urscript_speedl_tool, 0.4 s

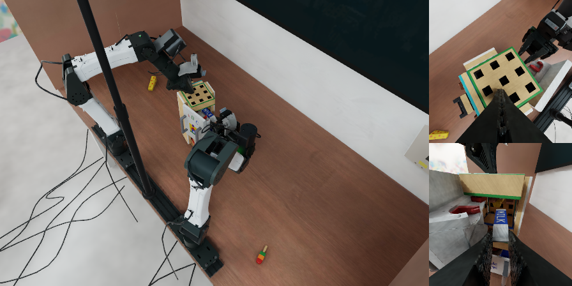R 0 880 738, -63 5 78, 78 -3 63, 21. L -84 783 805, 57 82 -3, -6 0 -100, 0. Camera 1070, 0 81 59, 100 0 0

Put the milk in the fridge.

speedl(in_tool([0.000, -0.010, 0.018, 0.01, 0.00, 0.01]), a=5) # right
rq_move(255) # right
speedl(in_tool([0.000, -0.002, 0.000, -0.01, 0.00, -0.01]), a=5) # left
rq_move(255) # left
